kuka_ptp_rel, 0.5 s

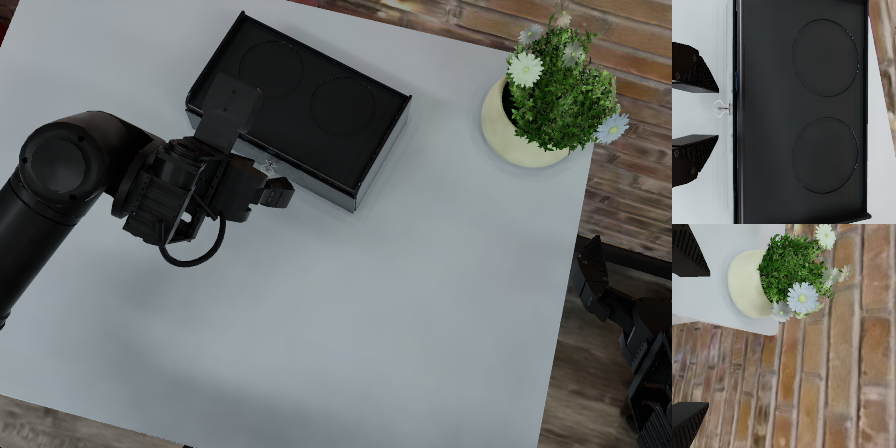R joints 4 -13 -9 -147 -33 81 -11, 478 -218 130, 81 15 -57, 17 -98 -2, 108. L joints -22 44 -13 -110 119 77 74, 443 223 51, 39 -10 -92, -21 -98 1, 41. Camera 157 37 1010, 26 8 -96, 30 -95 0

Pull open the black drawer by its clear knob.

L: PTP_REL {A1 -1.27, A2 1.03, A3 -3.11, A4 0.42, A5 -5.82, A6 -1.85, A7 -6.59}
L: GRIP(0.0)
